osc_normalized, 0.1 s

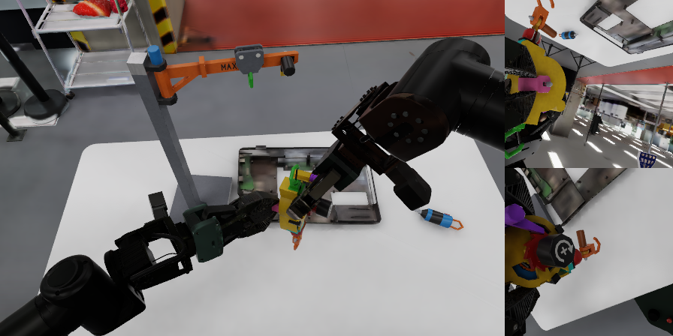R 465 -49 257, -6 51 -86, -83 45 32, 80. L 451 -10 272, 46 -87 -19, 36 -1 93, 16. Camera 144 -2 845, 56 5 -82, 1 -100 -5

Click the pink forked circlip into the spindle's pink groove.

[0.000, 0.000, 0.000, 0.000, 0.000, 0.000, 0.19, 0.008, -0.001, -0.003, 0.000, 0.000, 0.000, 1.00]
